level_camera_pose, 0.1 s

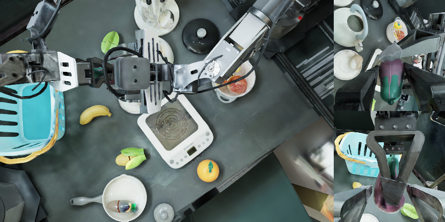R -115 475 143, -90 42 12, -3 -32 95, 52. L -111 471 146, 74 61 28, 67 -70 -25, 37. Camera 703, 0 99 14, 100 0 0
R471619286410542512497468595052 L472618287574561528567430475037

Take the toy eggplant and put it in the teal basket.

R476617285410543512497467595052 L467615285574562528568431475000
